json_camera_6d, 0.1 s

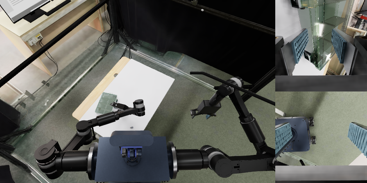R 403 170 1064, -2 51 86, 100 4 0, 84. L -202 120 1361, -65 -8 76, -62 -52 -59, 39. Camera 1291, 1 -50 -87
{"right": {"position": [0.403, 0.170, 1.064], "rotation": [0.031, -0.860, 0.510, 0.999, 0.036, -0.001], "gripper": 0.084}, "left": {"position": [-0.202, 0.120, 1.361], "rotation": [-0.440, 0.852, -0.283, -0.620, -0.516, -0.591], "gripper": 0.039}}

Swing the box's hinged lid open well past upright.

{"right": {"position": [0.403, 0.172, 1.064], "rotation": [0.032, -0.860, 0.510, 0.999, 0.037, -0.001], "gripper": 0.084}, "left": {"position": [-0.209, 0.119, 1.363], "rotation": [-0.443, 0.851, -0.281, -0.621, -0.518, -0.589], "gripper": 0.041}}
